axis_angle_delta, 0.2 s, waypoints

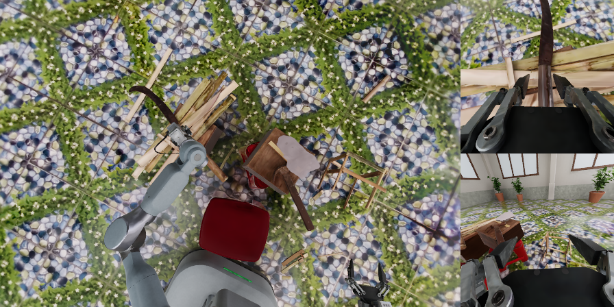R 419 -316 542, 92 29 -28, 30 -95 0, 101. L 558 576 325, 22 54 -81, 93 -37 0, 49. Camera 509 282 1317, 6 2 -100, 44 -90 1

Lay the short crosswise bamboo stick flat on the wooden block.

left position: 0.0 -0.4 1.8; rotation: 0.09 -0.94 -0.34 0.4; gripper: 5.0
